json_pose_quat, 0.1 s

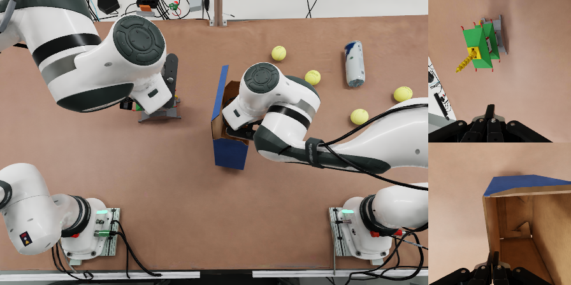R 282 -94 260, 17 -6 -98, 24 97 -2, 4. L 286 257 467, 33 37 -86, -94 10 -32, 0. Camera -81 21 1039, 35 1 -94, 0 -100 -1
{"right": {"position": [0.282, -0.094, 0.260], "rotation": [0.091, 0.117, 0.989, -0.022], "gripper": 0.004}, "left": {"position": [0.286, 0.257, 0.467], "rotation": [0.259, -0.669, 0.696, 0.020], "gripper": 0.000}}

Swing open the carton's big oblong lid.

{"right": {"position": [0.270, -0.066, 0.253], "rotation": [0.115, 0.122, 0.986, -0.020], "gripper": 0.000}, "left": {"position": [0.316, 0.227, 0.467], "rotation": [0.203, -0.665, 0.718, 0.032]}}
